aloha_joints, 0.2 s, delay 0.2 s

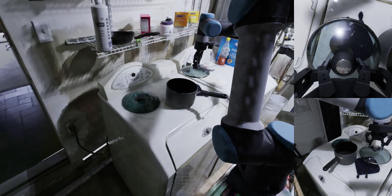R joints -220 -66 87 -110 -90 119, 573 -312 173, 0 0 -100, -35 94 0, 50. Camera 27 532 567, 64 -50 -58, -61 -79 1
[-3.848, -1.160, 1.514, -1.927, -1.570, 2.081, 0.59]

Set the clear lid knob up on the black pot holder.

[-3.843, -1.068, 1.648, -2.151, -1.570, 2.086, 0.12]
